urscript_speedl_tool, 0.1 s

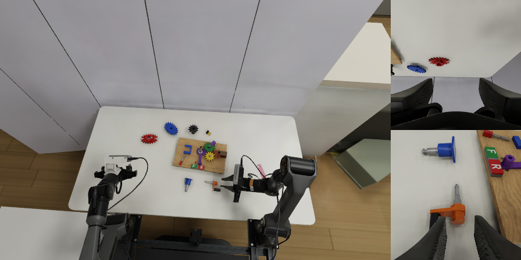R 149 1035 292, -83 51 22, 18 -12 98, 26. L -309 906 325, -3 73 68, -100 -1 -3, 69. Camera 1091, 1 87 49, 100 -1 0

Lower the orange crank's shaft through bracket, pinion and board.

speedl(in_tool([0.000, 0.000, 0.000, 0.00, 0.00, 0.00]), a=5) # right
rq_move(188) # right
speedl(in_tool([0.000, 0.000, 0.000, 0.00, 0.00, 0.00]), a=5) # left
rq_move(78) # left
